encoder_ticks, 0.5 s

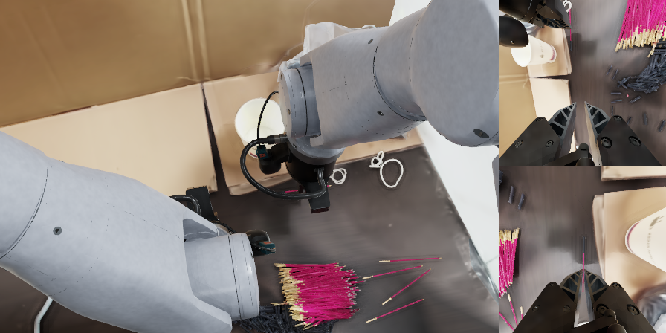R joints 15 -89 -78 -80 88 11 25, 420 -128 27, 0 1 -100, 100 0 0, 1. L joints -17 -83 51 -119 -104 36 44, 350 31 94, 49 -1 -87, -87 -1 -49, 13. Camera 100 7 845, 41 -6 -91, -16 -99 0
2221,1031,1159,1133,3046,2178,2337,1,1853,1106,2633,690,867,2463,2543,13

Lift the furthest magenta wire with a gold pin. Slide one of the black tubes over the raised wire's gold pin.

2197,1030,1156,1149,3044,2179,2325,13,1820,1169,2675,719,968,2463,2278,11
